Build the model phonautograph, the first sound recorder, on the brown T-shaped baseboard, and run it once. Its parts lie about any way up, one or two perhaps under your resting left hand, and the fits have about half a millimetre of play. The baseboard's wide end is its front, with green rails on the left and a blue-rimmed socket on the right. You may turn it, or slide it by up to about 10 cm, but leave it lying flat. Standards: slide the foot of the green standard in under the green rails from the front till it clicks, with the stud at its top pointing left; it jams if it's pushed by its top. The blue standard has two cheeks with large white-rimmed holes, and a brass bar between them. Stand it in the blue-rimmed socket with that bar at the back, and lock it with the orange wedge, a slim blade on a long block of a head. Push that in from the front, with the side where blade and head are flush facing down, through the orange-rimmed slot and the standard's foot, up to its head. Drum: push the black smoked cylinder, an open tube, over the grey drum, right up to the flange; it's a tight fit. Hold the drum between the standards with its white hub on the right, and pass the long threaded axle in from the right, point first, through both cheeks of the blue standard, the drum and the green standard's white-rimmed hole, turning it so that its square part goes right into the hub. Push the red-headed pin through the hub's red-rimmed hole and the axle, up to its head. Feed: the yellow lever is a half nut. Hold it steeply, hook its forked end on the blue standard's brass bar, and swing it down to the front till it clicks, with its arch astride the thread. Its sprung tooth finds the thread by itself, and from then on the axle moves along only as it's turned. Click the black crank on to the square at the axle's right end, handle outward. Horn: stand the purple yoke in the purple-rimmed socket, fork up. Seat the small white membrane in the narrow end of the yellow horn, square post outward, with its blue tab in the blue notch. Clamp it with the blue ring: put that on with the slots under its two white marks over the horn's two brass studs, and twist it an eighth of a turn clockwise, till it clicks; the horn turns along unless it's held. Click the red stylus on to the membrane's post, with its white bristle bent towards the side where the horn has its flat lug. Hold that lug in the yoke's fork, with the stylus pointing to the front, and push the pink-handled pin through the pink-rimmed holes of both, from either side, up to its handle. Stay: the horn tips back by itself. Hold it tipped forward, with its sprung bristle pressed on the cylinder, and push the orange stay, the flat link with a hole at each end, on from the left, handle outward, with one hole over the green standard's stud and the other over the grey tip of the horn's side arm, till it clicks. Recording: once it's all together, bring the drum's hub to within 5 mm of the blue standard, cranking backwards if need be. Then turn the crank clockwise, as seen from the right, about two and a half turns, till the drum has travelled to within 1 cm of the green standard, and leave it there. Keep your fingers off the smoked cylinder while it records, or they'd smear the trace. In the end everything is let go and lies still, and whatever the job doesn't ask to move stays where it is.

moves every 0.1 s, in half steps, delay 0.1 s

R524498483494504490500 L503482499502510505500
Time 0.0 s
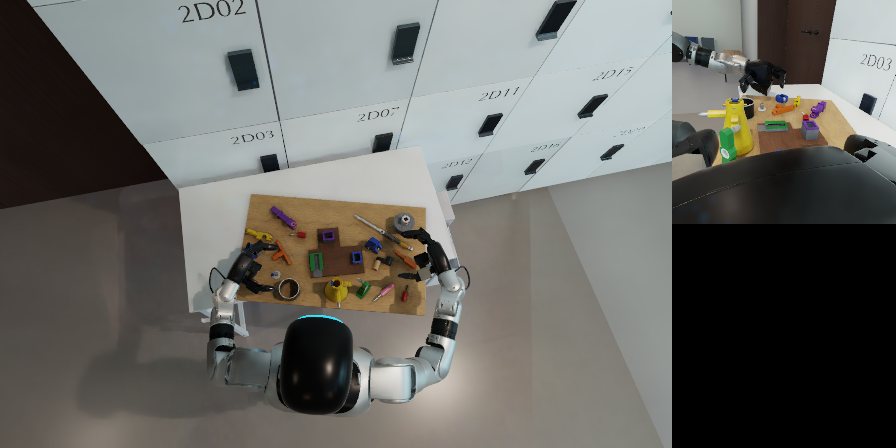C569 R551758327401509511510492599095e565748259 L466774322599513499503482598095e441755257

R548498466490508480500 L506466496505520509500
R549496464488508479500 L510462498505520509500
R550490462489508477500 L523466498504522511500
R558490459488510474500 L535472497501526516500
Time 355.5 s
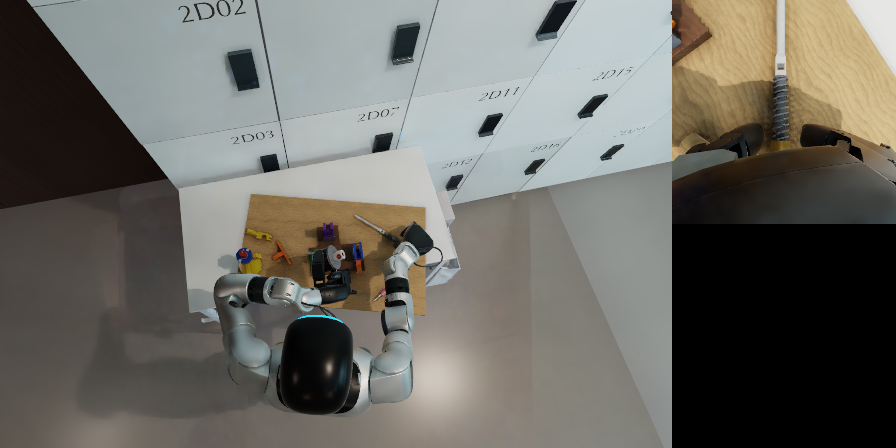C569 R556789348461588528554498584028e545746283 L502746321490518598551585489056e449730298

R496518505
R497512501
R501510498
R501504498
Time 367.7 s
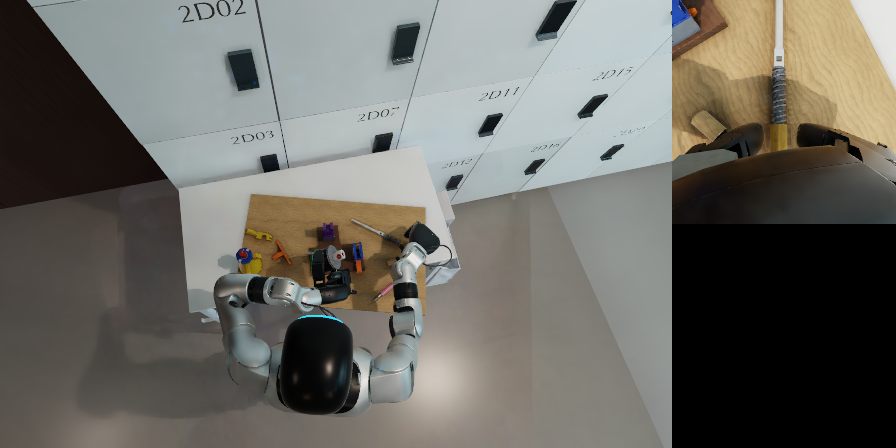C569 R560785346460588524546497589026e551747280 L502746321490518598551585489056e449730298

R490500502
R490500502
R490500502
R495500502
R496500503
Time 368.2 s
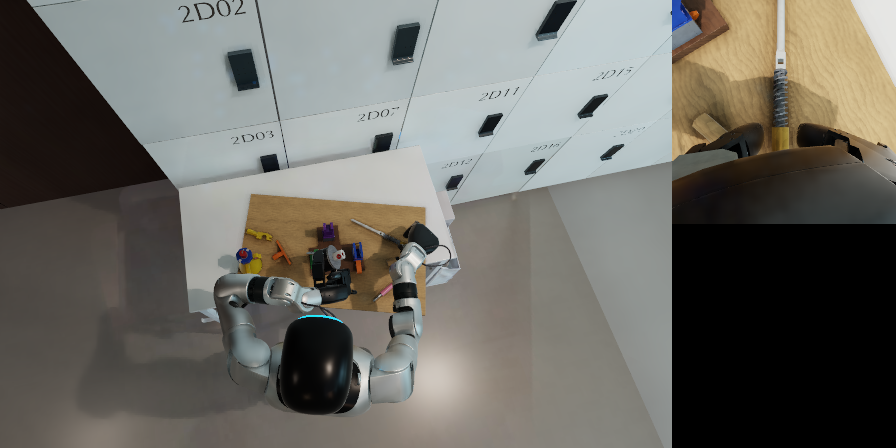C569 R559785346459588524546498589026e551747280 L502746321490518598551585489056e449730298

R497498501
hold
hold
R501504498
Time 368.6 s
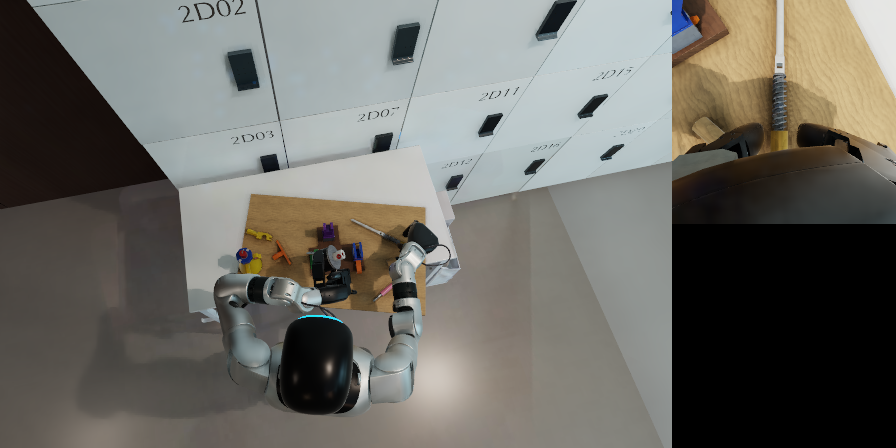C569 R558785347458588524546497589026e550747280 L502746321490518598551585489056e449730298

R501504498
R496514500
R491520505
R488522505
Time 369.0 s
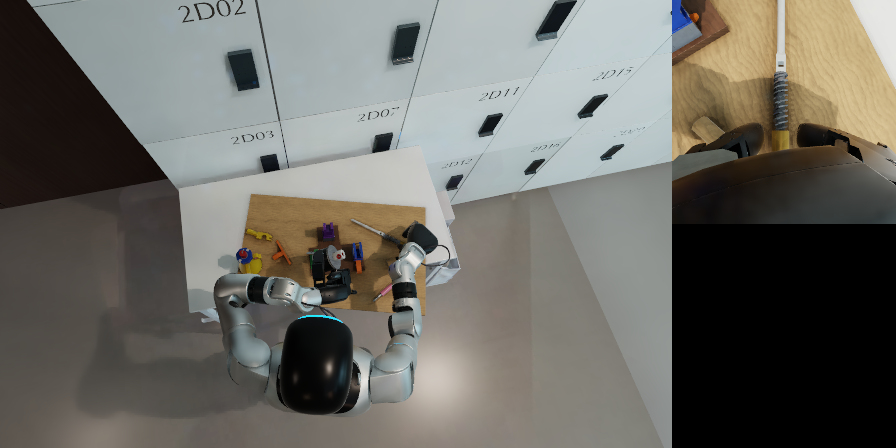C569 R558786346458588524546498589026e550747280 L502746321490518598551585489056e449730298

R496514505
R496512505
R495510506
R493514505
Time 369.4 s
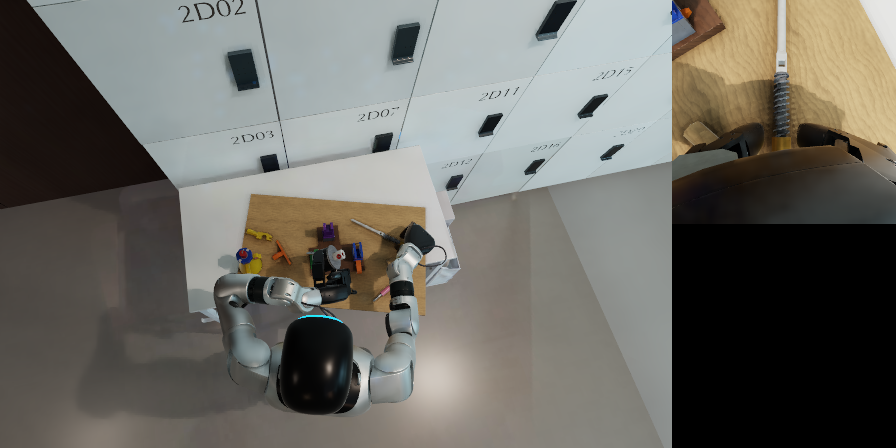C569 R557789347458588523546498589026e548747281 L502746321490518598551585489056e449730298

R493514505
R493514505
R495508506
R496504503
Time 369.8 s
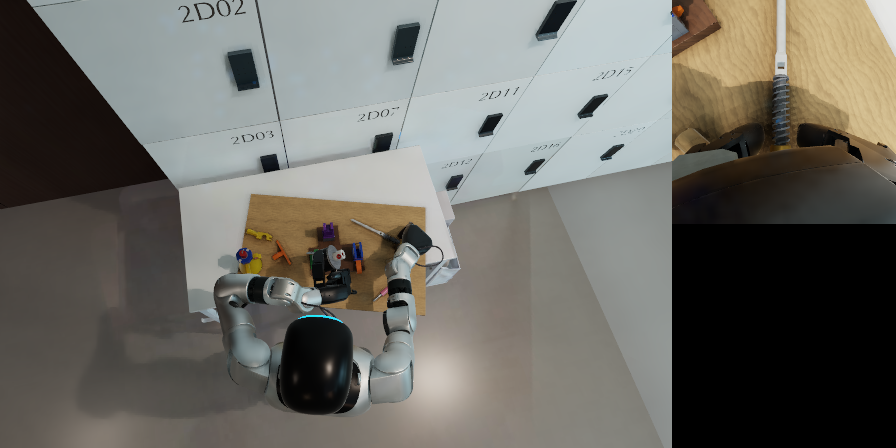C569 R556791348459588524546497589026e547746283 L502746321490518598551585489056e449730298

R496504500
R496504498
R496504498
R496504498
R496504498
R496504498
R496504498
R496504498502500501474
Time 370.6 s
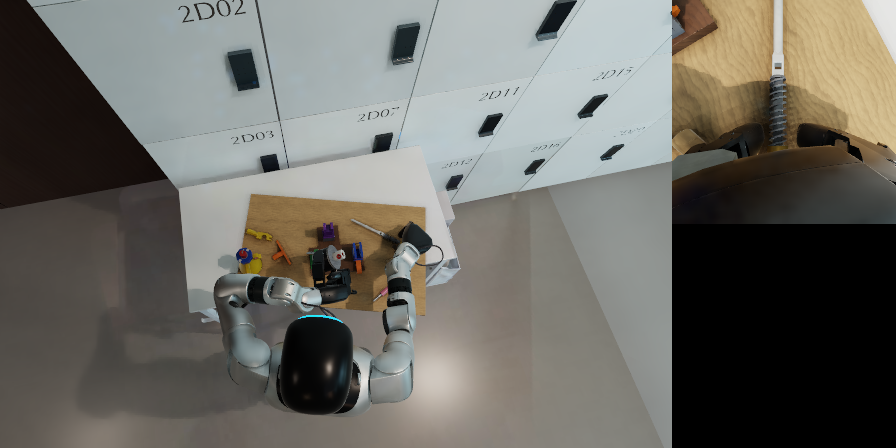C569 R556791348459588524546497589026e547746283 L502746321490518598551585489056e449730298

R496504498502500501474
R496504498500500500481
R499500502500500500490
R500500500500500500490
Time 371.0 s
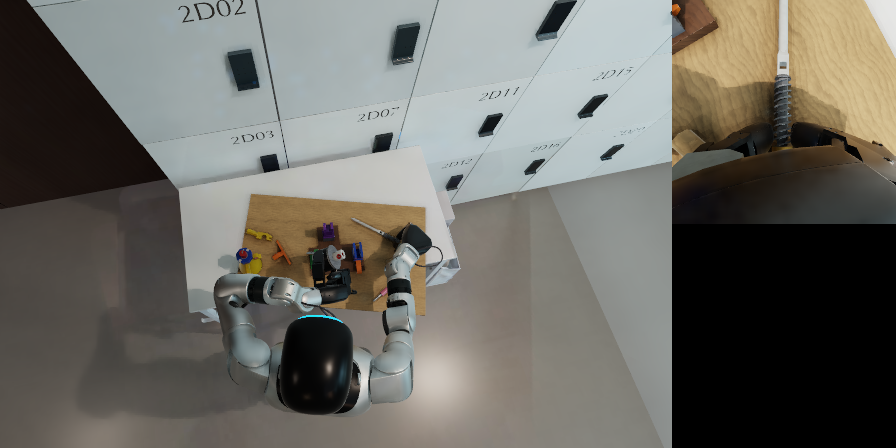C569 R556792348459588525546497589013e546746283 L502746321490518598551585489056e449730298

R498500499500500500490
hold
hold
hold
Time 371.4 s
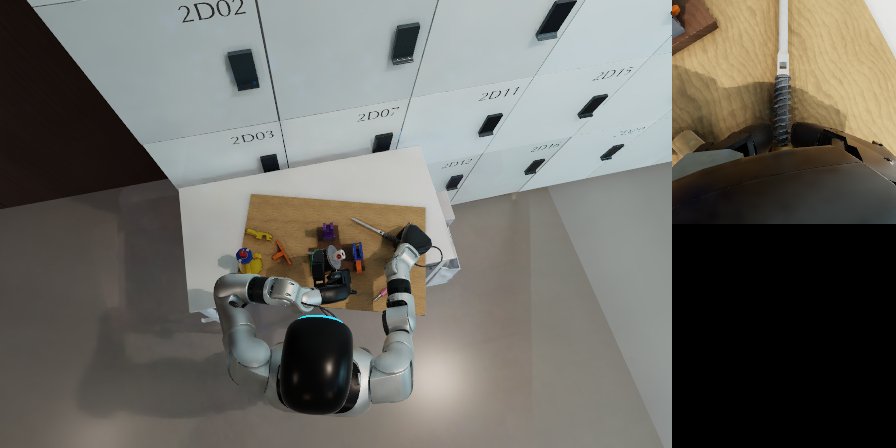C569 R555792348459588525546497589013e546746283 L502746321490518598551585489056e449730298

hold
R503484499 L525512490489510504490
R503466499 L551524478479520507490
R507464499 L551526478477518506490
R529466510505488494490 L539540484473516514490
